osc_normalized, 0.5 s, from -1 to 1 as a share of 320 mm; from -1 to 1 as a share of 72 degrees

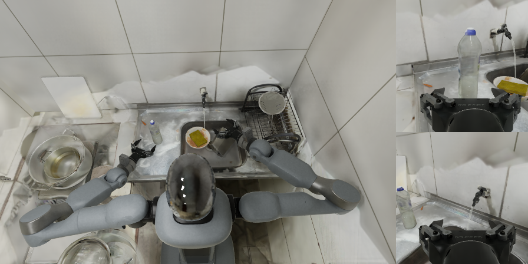R 483 -145 351, 77 54 -34, 58 -82 0, 98. L 455 266 221, 86 -40 -31, -42 -91 1, 101. Camera -193 -18 1344, 53 -1 -85, -3 -100 -1

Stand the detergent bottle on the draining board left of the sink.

[0.000, 0.000, 0.000, 0.000, 0.000, 0.000, -0.93, -0.026, 0.011, 0.018, 0.000, 0.000, 0.000, -0.98]
